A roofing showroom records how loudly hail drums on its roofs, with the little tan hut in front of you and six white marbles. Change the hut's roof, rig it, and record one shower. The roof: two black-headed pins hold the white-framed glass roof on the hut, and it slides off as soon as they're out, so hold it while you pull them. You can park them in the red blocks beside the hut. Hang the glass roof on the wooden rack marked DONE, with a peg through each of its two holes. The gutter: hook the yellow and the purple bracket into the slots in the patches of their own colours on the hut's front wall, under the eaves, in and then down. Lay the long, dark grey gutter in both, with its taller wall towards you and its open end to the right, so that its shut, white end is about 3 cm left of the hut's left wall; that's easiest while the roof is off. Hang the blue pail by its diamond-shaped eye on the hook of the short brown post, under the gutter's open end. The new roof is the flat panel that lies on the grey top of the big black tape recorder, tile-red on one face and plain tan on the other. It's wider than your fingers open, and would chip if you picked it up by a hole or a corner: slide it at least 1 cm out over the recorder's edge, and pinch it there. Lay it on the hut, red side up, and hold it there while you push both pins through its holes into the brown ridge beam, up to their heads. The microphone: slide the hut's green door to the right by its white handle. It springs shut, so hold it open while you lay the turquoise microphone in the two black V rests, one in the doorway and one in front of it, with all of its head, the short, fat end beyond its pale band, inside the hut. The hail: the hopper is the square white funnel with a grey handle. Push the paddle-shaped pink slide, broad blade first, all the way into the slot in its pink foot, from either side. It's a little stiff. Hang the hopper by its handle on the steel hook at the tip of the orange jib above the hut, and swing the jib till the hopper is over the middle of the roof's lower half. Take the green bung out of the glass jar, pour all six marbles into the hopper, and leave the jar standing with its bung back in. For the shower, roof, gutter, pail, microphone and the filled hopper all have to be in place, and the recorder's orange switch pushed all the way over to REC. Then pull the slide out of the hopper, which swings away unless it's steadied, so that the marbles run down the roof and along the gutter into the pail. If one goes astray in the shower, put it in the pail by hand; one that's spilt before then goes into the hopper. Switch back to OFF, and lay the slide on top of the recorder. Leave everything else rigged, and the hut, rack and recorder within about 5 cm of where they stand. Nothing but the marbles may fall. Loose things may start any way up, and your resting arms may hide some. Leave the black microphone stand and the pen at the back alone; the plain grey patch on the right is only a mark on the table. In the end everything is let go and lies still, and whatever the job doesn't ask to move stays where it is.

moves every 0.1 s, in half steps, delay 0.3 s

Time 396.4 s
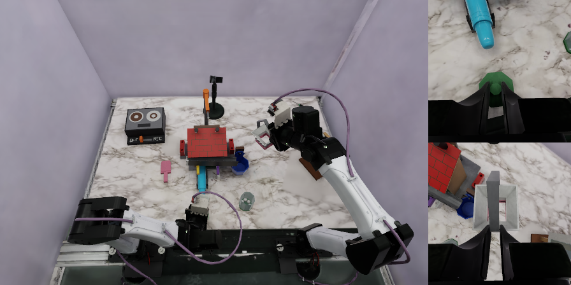C557 R556670372464560572582483555012 L494730321517550585598497482016

R500436530525502502490 L478508506505500509490
R501436531527502500490 L480508504505500506490
R501436531527502500490 L480508504505500506490
R501436531527502500490 L480508504504500507490
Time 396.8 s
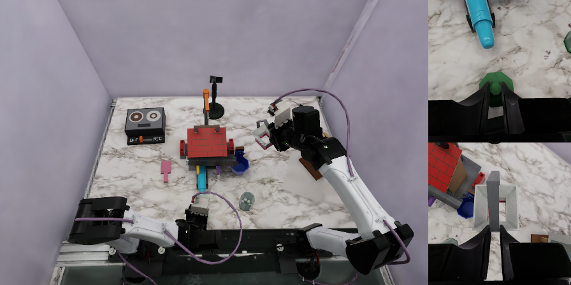C557 R556670371464560571582483555012 L494730321517550585598497482016

R499436533527502500490 L480506504504500507490
R499436533527502500490 L481506506504500507490
R500440530525502502490 L481506506505500509490
R501450528523502501490 L480506504504500507490
R500452527523502501490 L481506506504500507490
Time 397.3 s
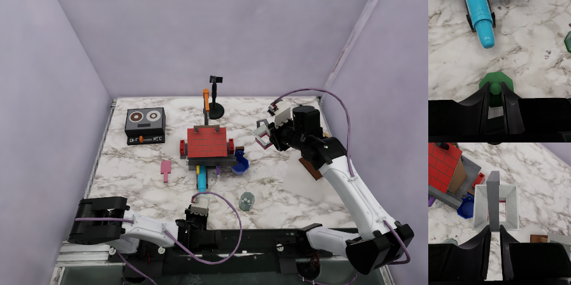C557 R556669372463559572581483556012 L494730321517550585598497482016

R500452527523502501490 L483506505504500507490
R500452527523502501490 L483506505504500507490
R500452527523502501490 L480506504504500507490
R500452527523502501490 L483506505504500507490
R500452527521502503490 L481506506504500507490
R500452527521504503490 L480506504504500507490
R500454527520504501490 L481506503504500507490
R500456527520504501490 L483506505504500507490
R498458525518502503490 L481506506504500507490
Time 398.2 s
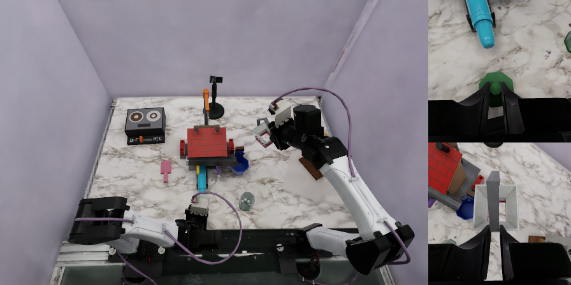C557 R556668372463558573581482556012 L494730321517550585598497482016

R498460525518502503490 L480506504504500507490
R498460525518502503490 L483506505504500507490
R500460524518504503490 L481506503504500507490
R484460515518486503490 L481506506504500507519
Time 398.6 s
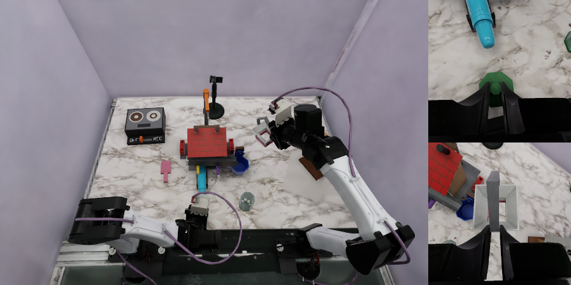C557 R556667372463557573581481556012 L494730321517550585598497482016

R468462507520470501490 L481506506504500507519
R456458499520458501490 L480506504504500507537
R449454494520452504490 L481506503504500507521
R449458494517452504490 L467480499506498513515
R452464494514454504490 L454454493507496517500
R463476498510464502490 L454448493507496517500
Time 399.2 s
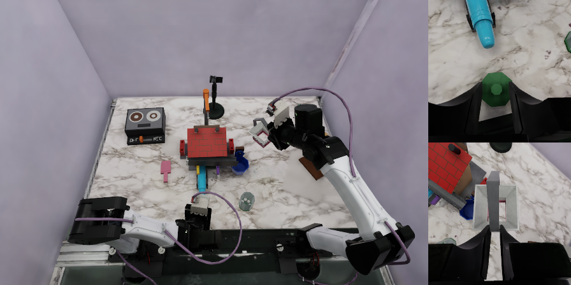C557 R553666371455556569574480564012 L494730321517550585598497482046

R462488496507464502490 L468428494508498512500
R461496495506462500490 L472422498508500512500
R469496498503468500490 L472440501508500512500
R468492497506468500490 L457462530505496509492
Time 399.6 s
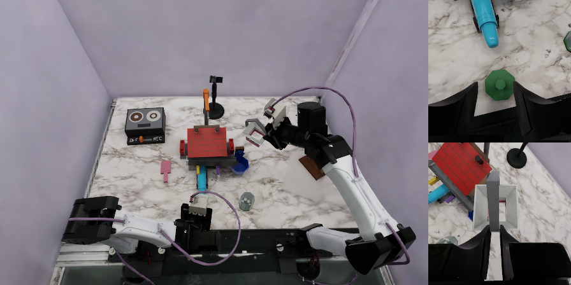C557 R547663368441552562561479576012 L492725319516551585598499482054

R466488495506466500490 L437490556501494510492
R469490495506470500490 L434502558499494511494
R468490494504468502490 L437514561498496510495
R468494491504468502490 L450522558498502507500
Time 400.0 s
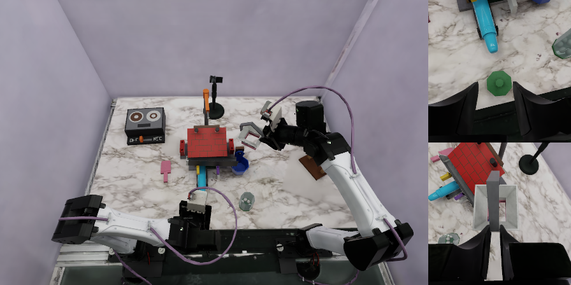C557 R544663367433553552549479584012 L491716320516550585599497483050

R467494489503468503490 L449530561498502507500
R467494489503468503490 L448530565500502506500
R465494488503468503490 L455528561500504503500
R464494486504466502490 L455530564501504501500
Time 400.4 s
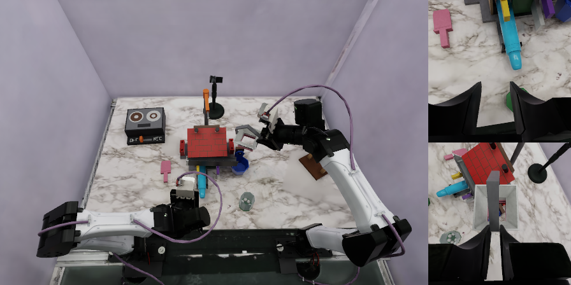C557 R541663365427552543538479590012 L480716330508551586600497492043

R469496490504472502490 L470524545501506501500
R469496490503472503490 L472524541500506503500
R467496487501470501490 L468526542498504504500
R463496485501468501490 L450534549497498505500
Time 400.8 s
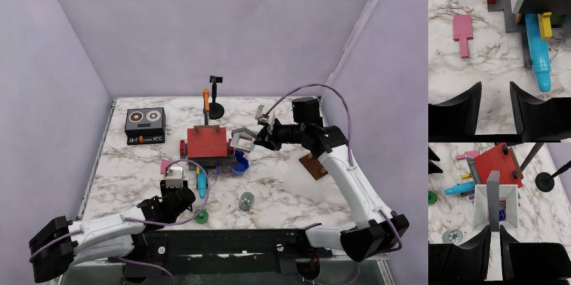C557 R538663363422552535527478594012 L469720341501552585600497501043

R466496485500470503490 L455536540497498508500
R464498481500470503490 L463528530497498505500
R467498481500470503490 L470520526497498503500
R467498481501470504490 L466516525499494501500
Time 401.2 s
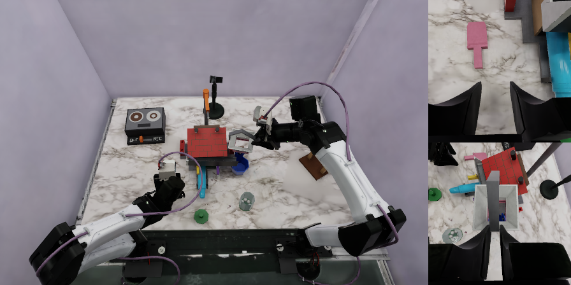C557 R536662362419552527518478596012 L462723348495553585600498507043

R469500482500472503490 L466516519497492503500
R473500484498476504490 L479512513
R469498482498474504490 L491508508
R467498481498472504490 L498504504
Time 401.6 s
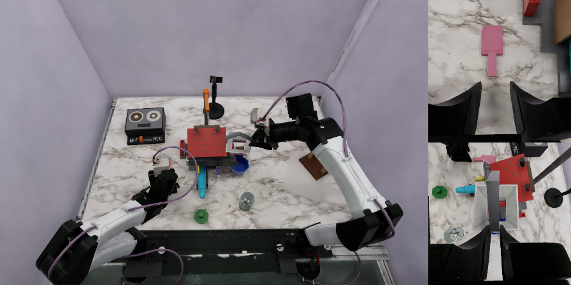C557 R533662360417552519508478597012 L455726353489555583599500513043

R465498478498470504490 L504504502
R466500479498470504490 L503506500
R466500479498472504490 L503506500
R467496481497472505490 L503506500
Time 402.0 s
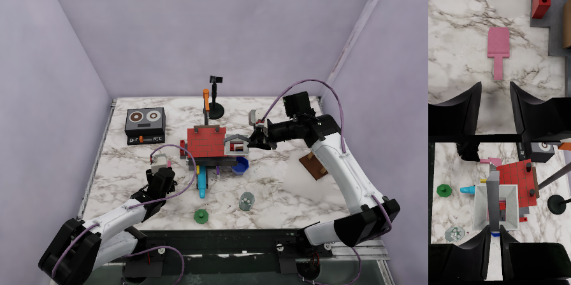C557 R531662359416553512500477597012 L453726354487556582599500515043

R469496482497474505490 L503506500
R474496486496480504490 L501506499
R480500486496484504490 L501506499
R481500487496488504490 L501506499
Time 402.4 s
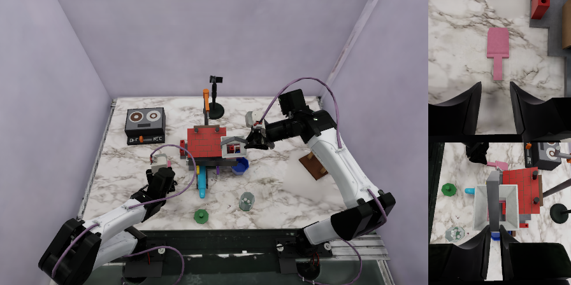C557 R529662357415553505491477597012 L453726354488555582599500515043

R481500487496490504490 L501506499
R481500490496490504490 L501506499
R481498490496490504490 L501506499
R482498492496492504490 L499508499
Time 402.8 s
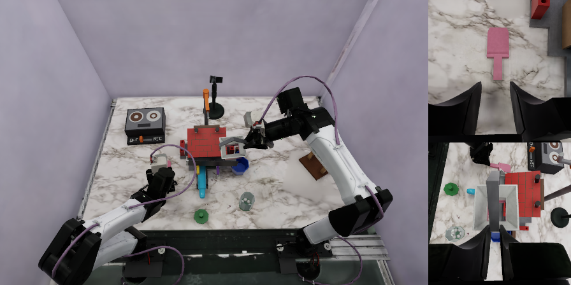C557 R528662357415553502488477596012 L453726354488555582599500515043

R482500492497492505490 L497508497
R482500492496492504490 L497506497
R482502492496492504490 L497506497
R482500492497492505490 L497506497
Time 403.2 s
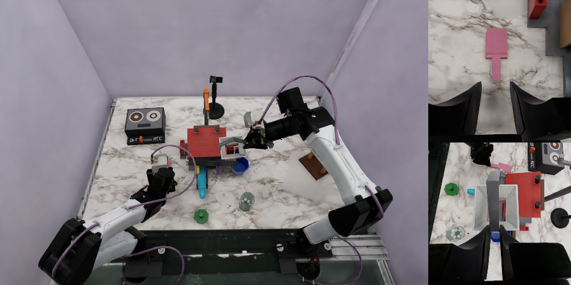C557 R528662357415553501487477596012 L454726354489555583599500513043

R482500492496492504490 L497506497
R483502493496492504490 L497506497
R483500493496492504490 L497506497
R483500493496492504490 L497506497
R482500492497492505490 L497506497
R483500493496492504490 L499504499
R483500493496492504490
R483500493496492504490
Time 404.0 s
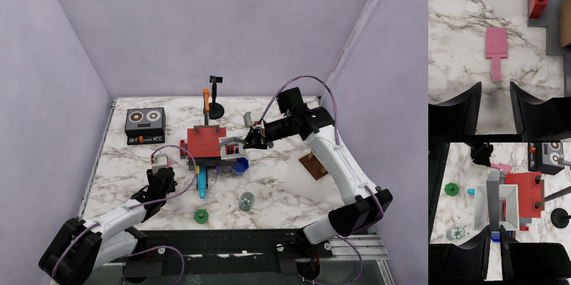C557 R528662357415553501487477596012 L454727354489555583599500513043

R483502493496492504490
R483500493496492504490
R485500492497492505490
R486500493497494505490
R488498492497494505490
R489500494498494504490
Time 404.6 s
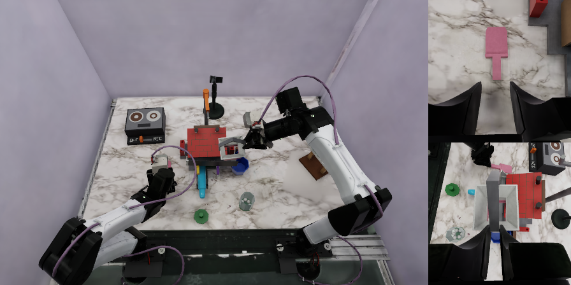C557 R527662357415553501486477596012 L454727354489555583599500513043

R489500494498494504490
R489500494498494504490 L498512510
R489500494498494504490 L497522518
R489500494498494504490 L499530523
R489500494497494503490 L503516519
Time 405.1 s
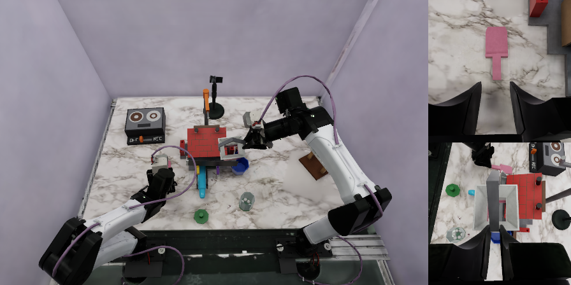C557 R527662356415552500486477596012 L454727354489555583599500513043

R492502497 L509504522507504496500
R494502500 L509498522509504495500
L507504520506502498500
L505508517
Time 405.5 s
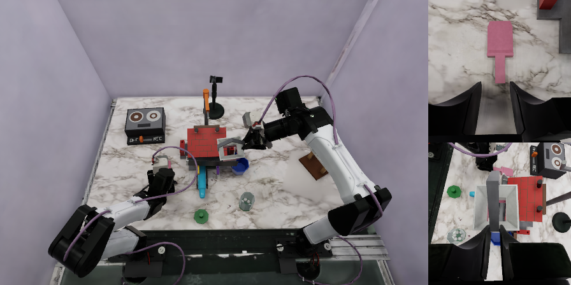C557 R526662356414551498485477596012 L452733356487557581599503514043

L506506519
L506506519504502496500
L506502516504502496500
L505500512
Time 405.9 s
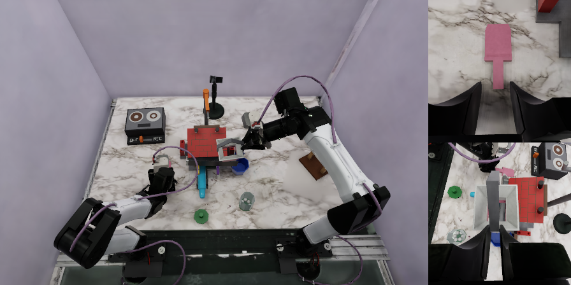C557 R526662356414551497484478596012 L452734358488557582599502513043

L504500504
hold
hold
hold
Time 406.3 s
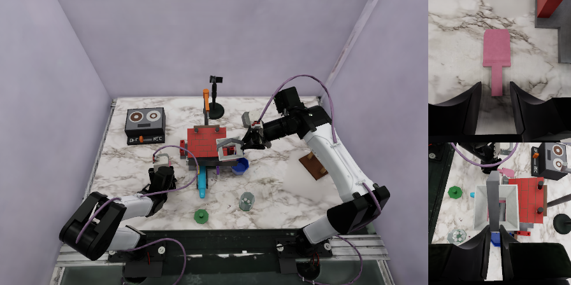C557 R526662356414551497484478596012 L453735360489555583599500513043

L501500499500502500460
L501500499500502500460
L501502499500502500471
L501500499500500500485
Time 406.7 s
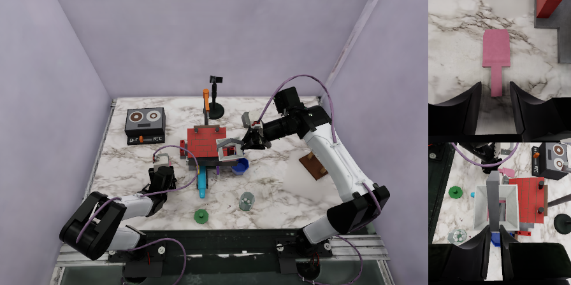C557 R526662356414551497484479596012 L453735360489555583599500513036

L501500499500500500485
L500500500500500500485
hold
hold
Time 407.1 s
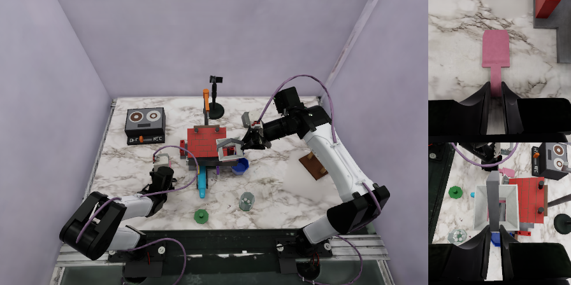C557 R526662356414551497484479596012 L453735360490555583599500512015

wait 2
R494500500 L498480489490504504490
R490500501501498501490 L496458477481506509490
R490500501 L498430467481514509490
R494500502 L502412463484522506490
R497498505 L501416456484526506490
R498498507 L500424452484528506490
R498498507 L503426455487528506490
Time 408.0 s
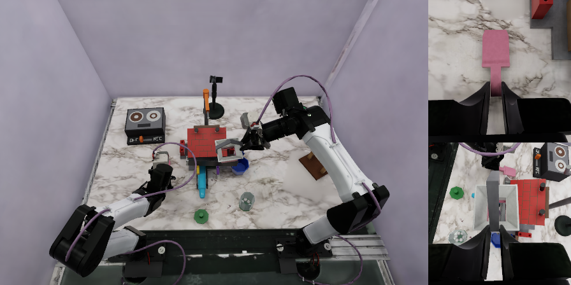C557 R525662355414551496482479596012 L453728358492557582600501509015

R498498507 L507418459490530504490
R498498507 L506432468494524502490
R498498507 L510426475499526501490
R498498507 L513422478503528500490
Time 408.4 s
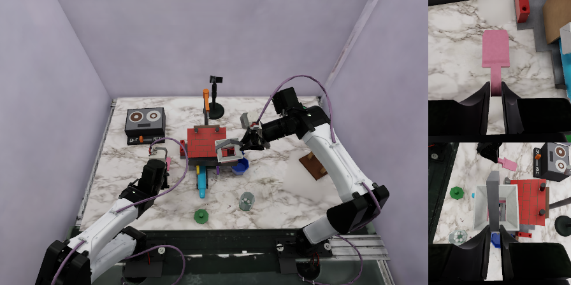C557 R525662355414551496482479596012 L454715354502559581600502497015

R498498504 L515406481506532498490
R498498504 L513412488509528498490
L522416494511536498490
L529424496516544500490
